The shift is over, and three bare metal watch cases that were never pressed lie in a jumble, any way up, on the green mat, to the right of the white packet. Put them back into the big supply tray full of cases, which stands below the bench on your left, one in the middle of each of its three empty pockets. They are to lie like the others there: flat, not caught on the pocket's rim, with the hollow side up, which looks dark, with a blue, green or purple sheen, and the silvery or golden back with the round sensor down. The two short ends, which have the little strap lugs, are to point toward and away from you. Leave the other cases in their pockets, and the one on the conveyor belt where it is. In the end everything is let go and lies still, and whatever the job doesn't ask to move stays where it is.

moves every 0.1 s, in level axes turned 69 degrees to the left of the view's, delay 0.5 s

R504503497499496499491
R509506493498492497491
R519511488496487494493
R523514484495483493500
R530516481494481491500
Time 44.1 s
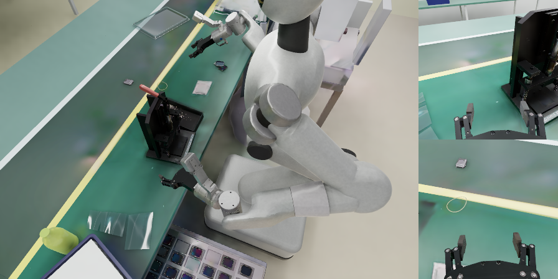C561 R595615337482560578597497524071e588607214 L434612289528525593596500471071e443572158

R531518479493479490500
R532518479493478490500e555459496
R531517480493477490500e553455500
R533519479492477489500
R528516481492478490500
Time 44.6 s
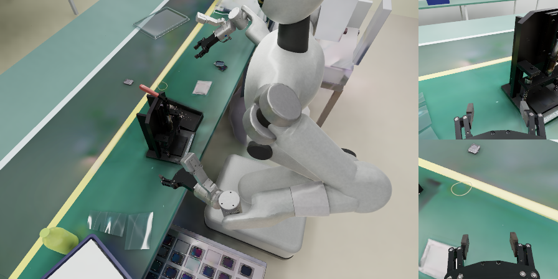C561 R601619331469565570588492546062e600601213 L434612289528525593596500471071e443572158

R526513485493478490500e530461518
R524511487494477491500e530456520
R526511487494477490500
R524509489494478490500
R521507491494478490500e515457530
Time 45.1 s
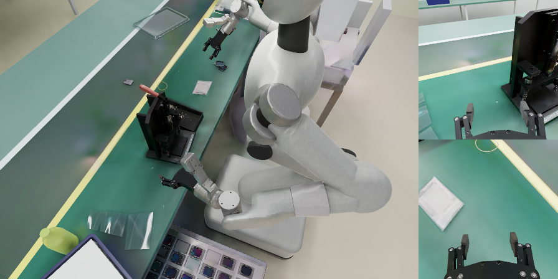C561 R614628321456578545559487580062e622584214 L434612289528525593596500471071e443572158

R522505492495478490500
R522502496496480490500
R518499500497483492500
R512496503499488495500
R509495504500492496500
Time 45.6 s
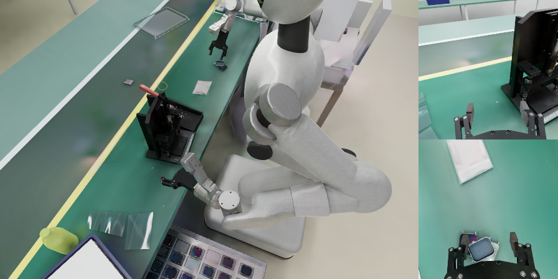C561 R623636312455588515517492598062e634565225 L434612289528525593596500471071e443572158

R505497503500496498500
R502498503
R500499502
hold
hold
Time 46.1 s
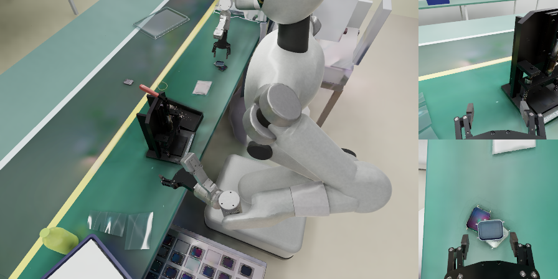C561 R630640308465594495486500599062e636553237 L434612289528525593596500471071e443572158

hold
R498506500500500498500
R497512500500500496500
R495518499500500496500
R495521499500500496500
R495519498
R496515498
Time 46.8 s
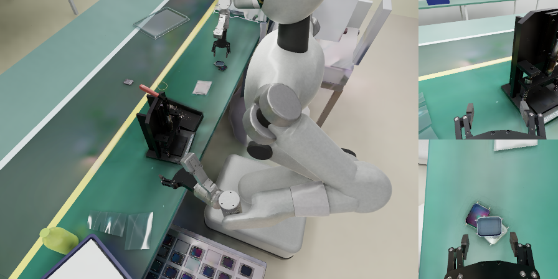C561 R631640309468595495484500599062e636552239 L434612289528525593596500471071e443572158

R498513499e499498505
R499512499e499497505
R501503502
hold
hold
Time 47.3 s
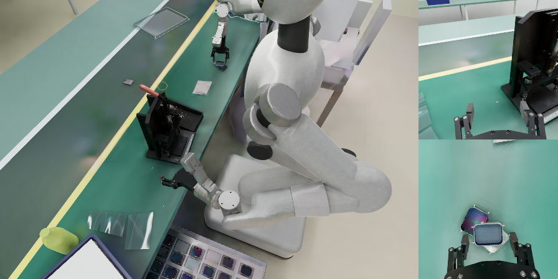C561 R629648309473596495484501599062e635554239 L434612289528525593596500471071e443572158

hold
hold
R500500500500500500473
R500500500500500500473
R500500500500500500482
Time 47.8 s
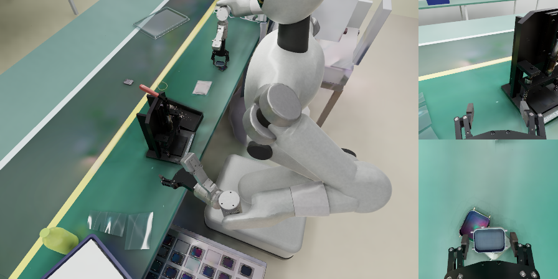C561 R629651309473596494484501599062e635553241 L434612289528525593596500471071e443572158

R500500500500500500489
R500500500500500500489
R500500500500500500489
R500490500
R500480500
R493467499501498500490
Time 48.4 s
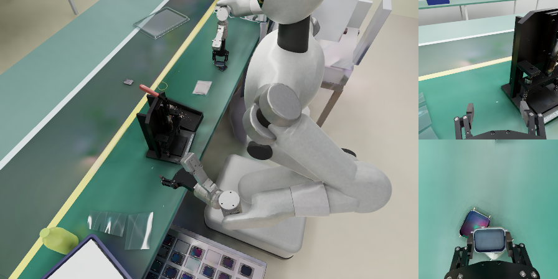C561 R629651309473596494484501599046e635553241 L434612289528525593596500471071e443572158

R486459497501495500490
R465472492501487500490
R447490488501481500490
R437500484500478500490 Le494496499
R438502484500478500490 Le494496499
R436503484500478501490
R435503483500478501490
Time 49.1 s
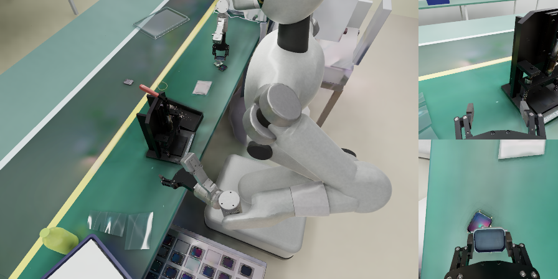C561 R622637307474596492475501597046e637549237 L434612289528525593596500471071e443571158

R435503483500478501490
R435503483500478501490
R435502484500478500490e485509533
R434502484500477501490e481508538
R436502488501477501490
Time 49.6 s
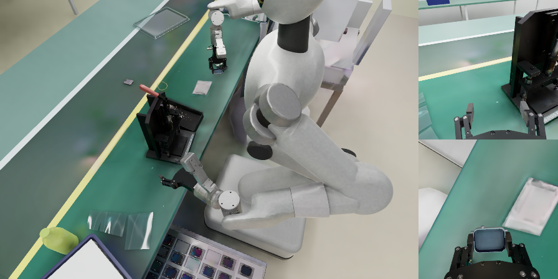C561 R594638300478596484443501582046e636550240 L434612289528524593596500471071e442571158

R437506486501478501490
R453519489501485501490 L505502498499503501500
R469530492500492500490e477508525 L510504496498506501500
R485530494e484501518 L517508493497509502500
R493521500 L522511491496511503500
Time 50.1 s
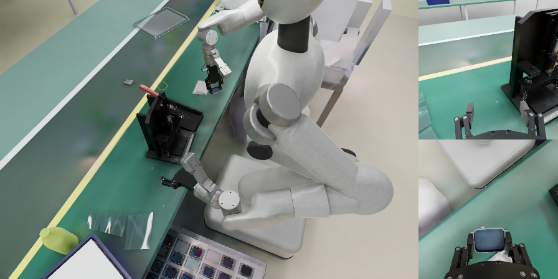C561 R562640291485596476416501555046e629556254 L434612289528525593596500471071e441571158

R498510502 L528513488495515504500
R499503499 L532514486495518504500
R500501499500500500514e498486508 L534515486494518504500
R500501500500500500512e498483509 L534516485494518505500
R502498505502499499509 L535515486494519505484
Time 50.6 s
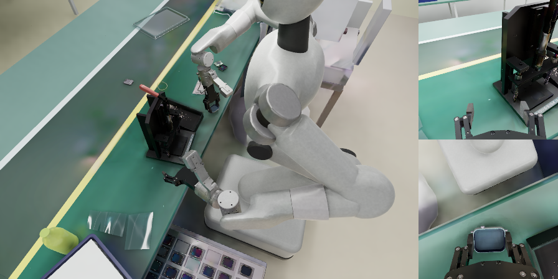C561 R545651287489596474408500538046e618560267 L440614287536528589592501462071e438569158

R499499500 L536514487494519505484
R500490497 L536512490495519507489
R500480498e502475506 L536512491496519507500
R507469503501507501500e512469498 L536511493496519507500
R514462507502514501500 L536510494496518508500
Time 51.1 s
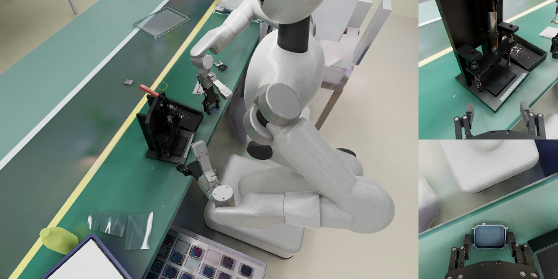C561 R544653288490596475407500538056e616557269 L456623280559541570576502435068e427567162

R524475508502523501500 L536509495497518509500
R528488507502529502500 L536509496497518510500
R531496505501532502500 L535508499498518511500
R530498504501532502500 L535507500498517510500
R530499503501531503505 L536506503499517511500
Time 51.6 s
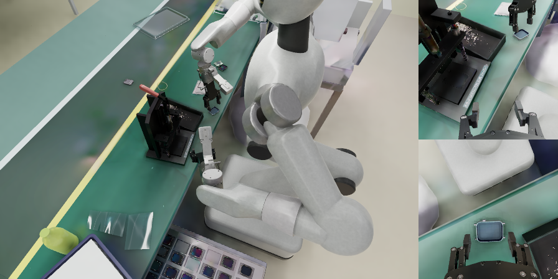C561 R545644287487596475410500544057e620551268 L474631274571555543550502413055e414570173

R530499503501531503505 L538506505499517511500
R530500504500532502500 L540504508500517511500
R529500504501532502500 L542504511501516511500
R529499504501531502500 L546503515501516512500
R530499503501531502500 L548502517501516512500e536511591
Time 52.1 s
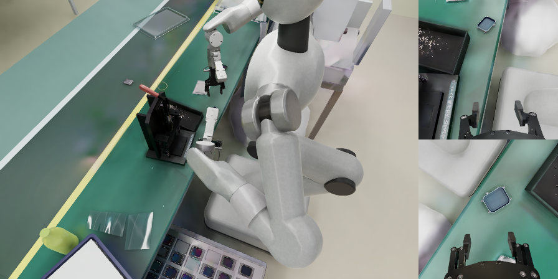C561 R559638290474596488445495583057e633545250 L492637271568572516521502402055e405580196

R530500504501532502500 L549499521503515512500e541498591
R530500503501532502500 L546500523505514513500
R530500503501531502500 L546499523505512511500
R530500502501531502500 L543499522504511511500
R527500502501527502500 L535499519503509509500e546472551
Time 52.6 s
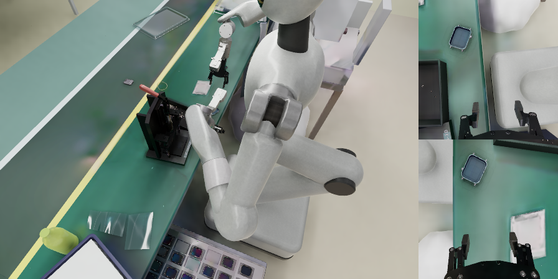C561 R573637293468594506499493600061e639541231 L512642274551586495491500400055e415595232

R523501501500523501500 L530498516503508507500e539470541
R516501501500517501500 L519500516503505507500
R510500501500512501500 L516499509502504504500
R505501500500506500500 L507499505501502502500
R501501499 L502499502e503492507
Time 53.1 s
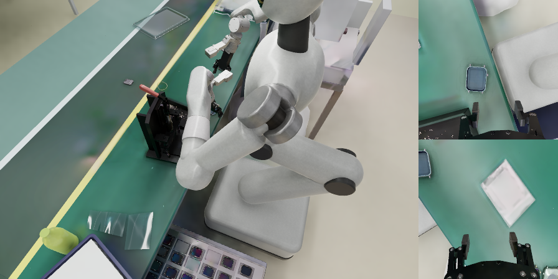C561 R590636296473592527557492582061e639537216 L537643283530595489468500405055e441590268

Le500493505
L499499504
L499499502
hold
hold
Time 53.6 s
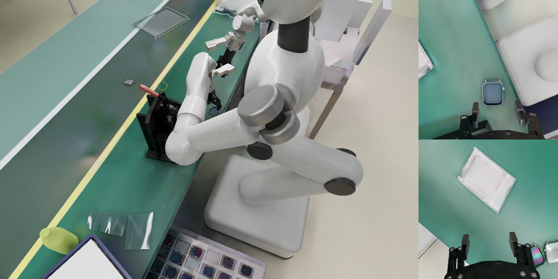C561 R595636297478592531570493571061e639535213 L543643287523597490462500407055e451583278

hold
hold
hold
L501506500
L502512500500502500500
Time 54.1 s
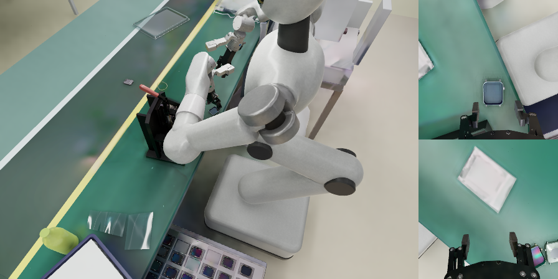C561 R595636297478592531570493571061e639535212 L543643287523597491462500407055e451582279

L503519499
L504522499500502500500e505498502
L503520498e503495504
L500515502
L501512500
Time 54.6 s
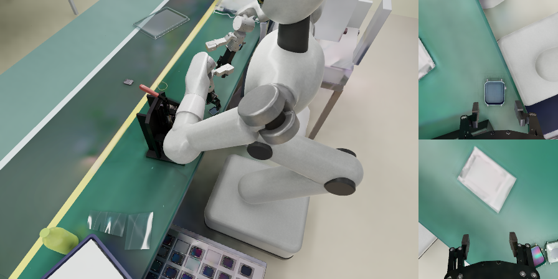C561 R595636297478592531571493570061e639536212 L543644288523597491462500408055e451582279

L501511498
L501507498e501497502
L501503498e501495504
hold
hold
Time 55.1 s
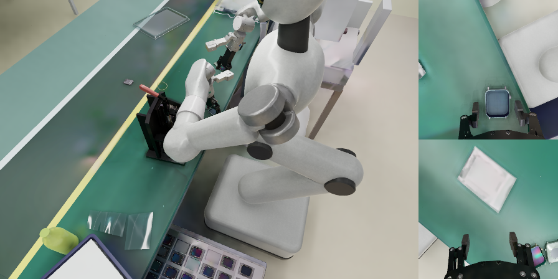C561 R595636297478592531571493570061e639536212 L544653288522597491460501408055e453582279

hold
hold
L501500500500501500472
L500500500500501500472
L500500500500500500483
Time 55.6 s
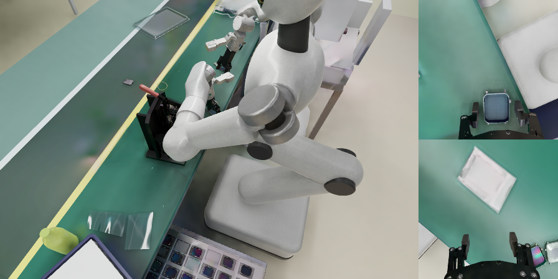C561 R595636297478592531571493570061e639536212 L544655288522597490460500409055e453582279

L500500500500500500490
L500500500500500500490
L500500500500500500491
R504500501500505500500 L500489500
R508500502501511501500 L500478500
R513500502501517501500 L491467498500498497490
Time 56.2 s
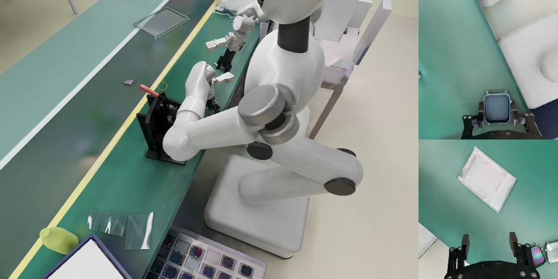C561 R595636297478592531571493570061e639535212 L544655288522597491459500409038e452581279

R516499502501522502500 L481461496499495494490
R519498503501526502500 L460476490498489490490e436503481
R522498504501529502500 L445491485497485486490e416515455
R522499504501529502500 L434503480495483486490
R523499504501529502500 L437503478496483486490
R524500505501530502500 L437507476497482488490
R526502506502530502500 L437510475497482491490
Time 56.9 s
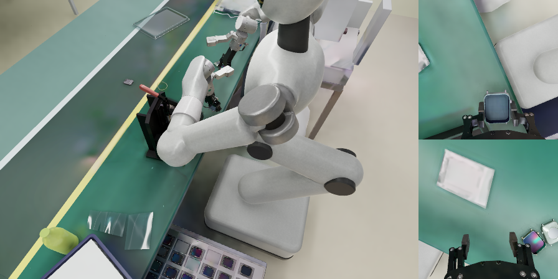C561 R602636298488592538591495541061e639535210 L537640286532594492467503406038e438579274

R529508506501524501500 L437515474497482494490
R531512505501520501500 L437518474498481497490
R526512505501514500500 L438521471498481500490
R520512503500508500500 L439523470498481501490
R510507502500504500500 L440524470498481501490
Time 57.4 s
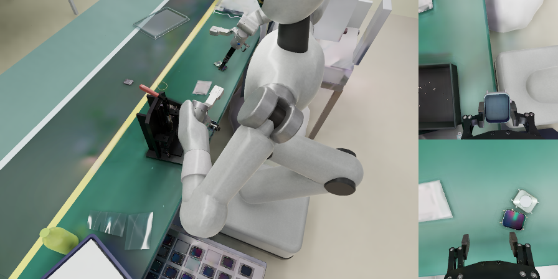C561 R613636299505591541600498491061e639536209 L508642277554584500495503400038e403579245

R503503501 L439525469498481501490
L438525469498481501490
L438525469498481502490
L439524470498481502490
L440524470498481501490
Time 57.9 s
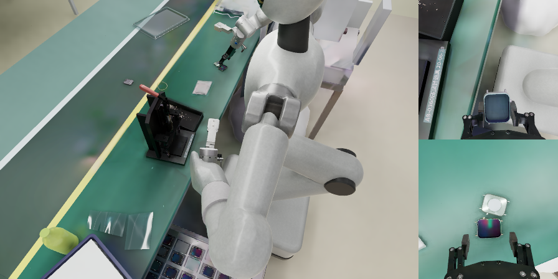C561 R625641301515591540593500464061e639536212 L478650266556580520531501405038e386552221

L441527471497481501490
L442529472497480501490
L447534475496479502490
L451541476493479503490
L459547481491479503490
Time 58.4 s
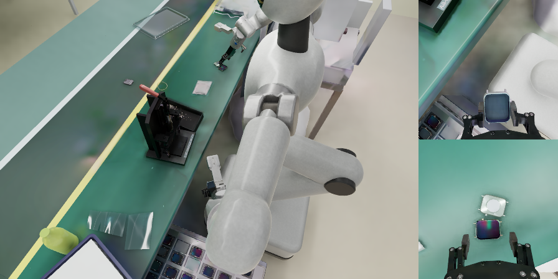C561 R625642301515590540593500463061e639537213 L445662253545580540565501424038e384538221

L463552484490479504490e507535475
L471556489489480504490e511539472
L472559487486478504490
L477559497487480504490
L477557510489481504490
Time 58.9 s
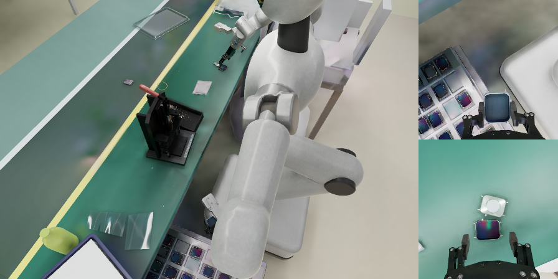C561 R625642301516590540593500463061e639537213 L420679242527585545588498452038e385546217

L482545534493486503490
L486532554497492502490
L489519561500496501490
L492512554e516524516
L494507540e512517511
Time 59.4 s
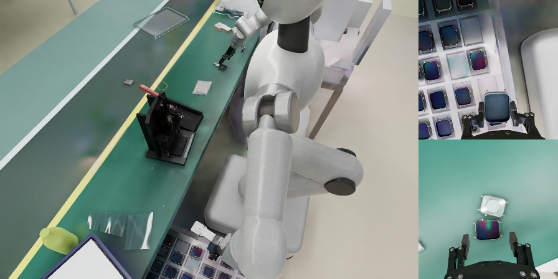C561 R625642301516590540593500463061e639537213 L404709236505596529599498488038e392567209

L497505528
L498502513
L500500506
hold
hold
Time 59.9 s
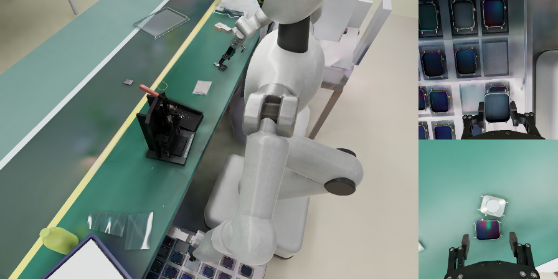C561 R625642301516590540593500463061e639537213 L398722260500597524600500499038e401583214

R500506501 L500503506
R500512502 L502506512
R499518502499498500500 L505510519
R499521502 L506513523
R499519502 L505515520
R499515501 L503516515
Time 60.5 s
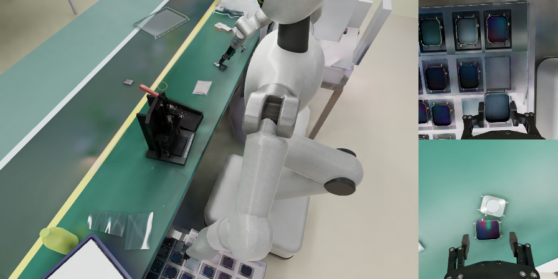C561 R626643301516590540593500463061e639537214 L397723264500597524600501499038e404587218

R500512501 L501514507
R500510501 L501511504
R500506501 L500510500
R499502500 L500509501
L500505501
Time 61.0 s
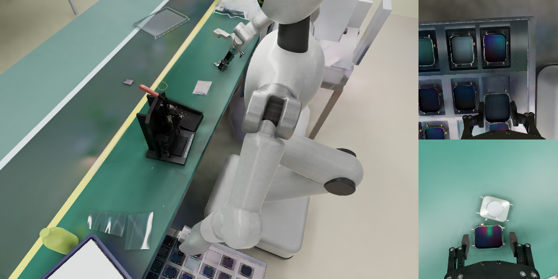C561 R626651302515591539593500464061e640538220 L400730272500597524600500499038e410593224

hold
hold
hold
hold
R499500500500500500474 L500500500500501499514
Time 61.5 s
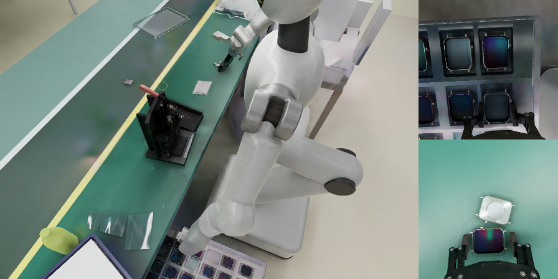C561 R626654303515591539593500464061e640539222 L400735273500597524600500499038e417598229

R499500500500500500474 L500500500500500499507
R499500500500500500482
R499500500500500501489
R499500500500500501489
R500500500500500500489
R500489500 L501495500
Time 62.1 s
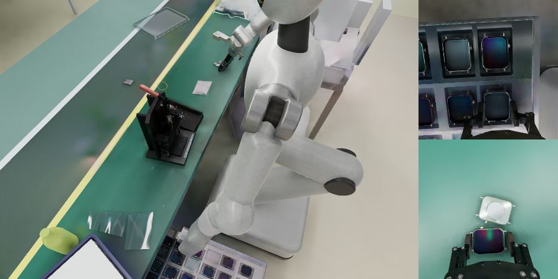C561 R626654303516591539593499464046e640539222 L400735273501597524600500499046e417598230

R500478499 L501489500
R496465502501493500490 L497482496
R489460501501486500490 L498479494
R482472500502478500490 L500480483
R476486498502472500490 L502483473
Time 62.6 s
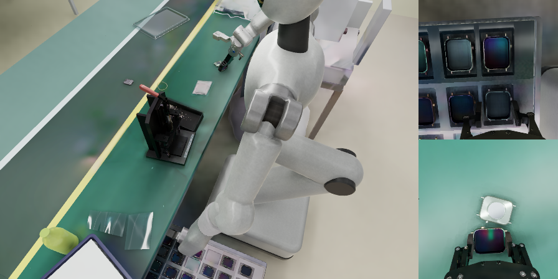C561 R625653302515591539594500465046e639538220 L401734273501597524600499499045e415597228

R473496494500470500490 L503487461
R473499494500469500490 L503489458
R473500495500469500490 L504490456499501501510
R473500495500470500490 L504490457500501501510
R473501495500470500490 L505488457500501500507e492482476
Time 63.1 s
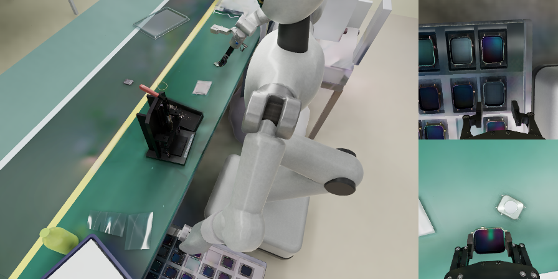C561 R618640302504591542600500492046e639536211 L401725270501597525600499500045e406590221

R473501496500469500490 L504486457e492481478
R473501496500469500490 L507479465502504499500
R472500497500469500490 L509472471505508498500
R472500497500469500490 L509466482506511498500
R472500498501469500490 L511463489507513498500
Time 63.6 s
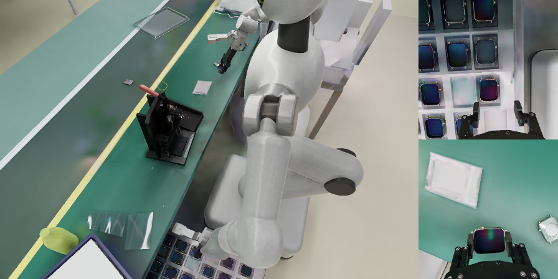C561 R601639298477591536584500554046e639536212 L404719248500597525600500498054e398579209

R472501497501469500490 L511461498508514498500
R471501497500468500490 L512462497507514498500
R471500498500468500490 L512463500508514498500
R470499500501468501490 L514464500507514497500
R470499499501468501490e493518531 L517465502506514497500
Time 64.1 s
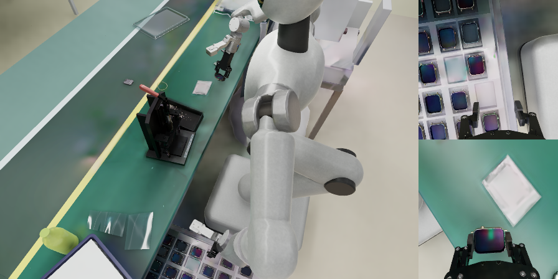C561 R586640295461591517540500592046e639538221 L409704239508593535599498484054e392565205

R471499499501468500490e490521531 L519466504506515498500
R469504492499469501490 L523468505506515498500
R469503494500469501490 L526470506505514498500
R469500498501468500490 L529474508503514499500
R469500498501467500490 L531476510503514499500
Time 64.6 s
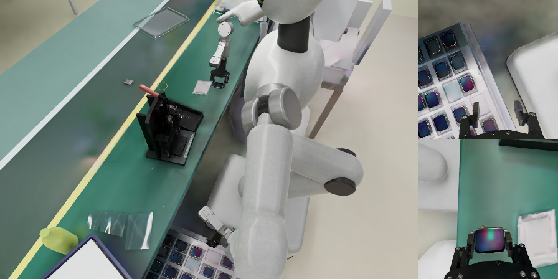C561 R573640292458591494487500599046e638542235 L416686240521587544592497461054e386552210

R468502498501468501490 L533478513502514499500
R469504498500468500490 L533481514501514500500
R473517498500475500490e468503540 L536483515501513499500
R475529500501482500490e468503534 L537484515501513499500
R487527501501491499490 L537484516501513500500
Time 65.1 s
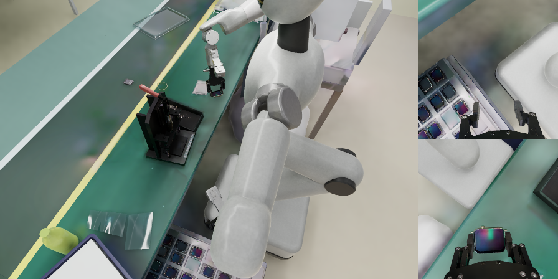C561 R558641289469591472433500575046e630550253 L429671244536582545579499438054e384541219

R491521501 L537485517501512500500
R498513500 L537485516501512499500
R500505500e495490508 L538484516501512499500
R500501502500500500514e495485509 L538484517501512500500
R502498506501499499512 L539484517502512499500
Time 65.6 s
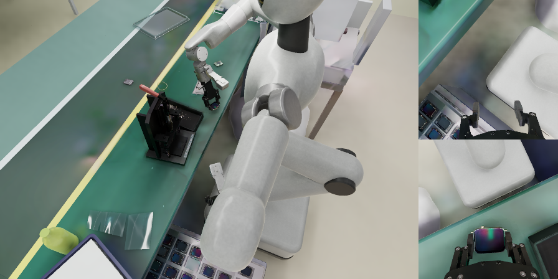C561 R544650287484591461408500538046e616554271 L449662250547582534559500419054e384537223

R500498505501500500509 L538484518502512499500
R500499502 L538484518501512499500
R501489501e501484503 L539483519501512499500e512551477
R500478501e503477503 L539483519502512499500e517556484
R507467506501507502500 L539483519502510498500
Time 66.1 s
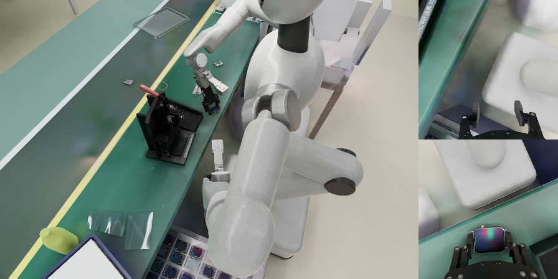C561 R544654286484590460407500538056e613553274 L468655257553582522539500408054e385544219

R513463506500515505500 L540484518501511499500
R522474508499524508500 L540486518501512500500
R525486509498529509500 L540487520502512501500
R529494508497532509500 L539490519502511503500
R528496507497532510500 L539491519502511504500
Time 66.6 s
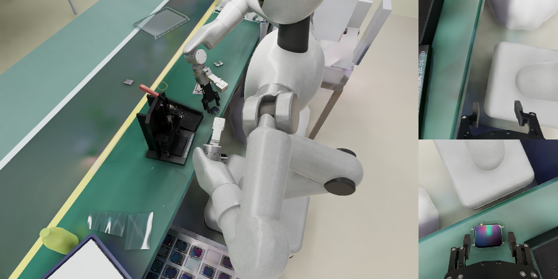C561 R544646286481590461409499542057e616548271 L487648264556582509517499401054e391566215

R529497506497531510505 L539493518502512505500
R528497506497531509505 L539495519502511506500
R528497506497531509500 L539497519503511508500
R528498505497531509500 L538499519503511509500
R528499505496531509500 L538500519503510509500
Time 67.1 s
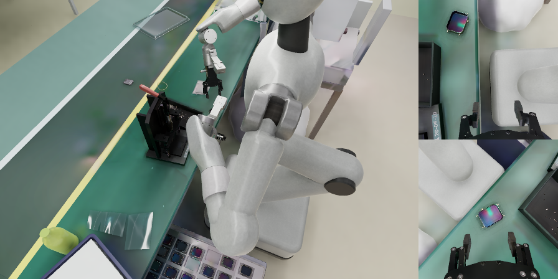C561 R554638291453584473437489577057e630543255 L505643270554584499498500400054e403585229

R528499504496531509500 L537501519503509509500
R529499505496532507500 L533501516503509509500e544478548
R529499504495532506500 L529501515503508508500e541473542
R524499503496527505500 L522501516503506507500
R521500502496523504500 L518501513502505506500
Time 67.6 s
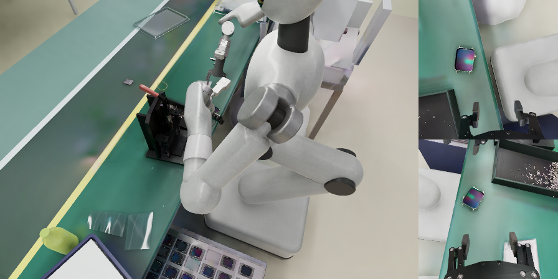C561 R568636295431572503491487599061e638541233 L524642278541591492478501402054e424590258

R514500502497517503500 L513501508501504505500
R510500501498511502500 L510501506501503503500e516482515
R504500500499505502500 L504501504e507486510
L499500506
L499501502
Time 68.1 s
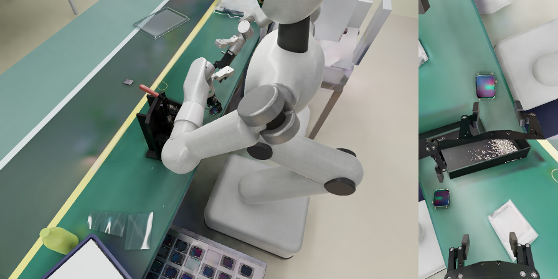C561 R582634299435565539548496588061e639537217 L540642286526596490464500407054e445581278

L499501502
L499501501
hold
hold
hold
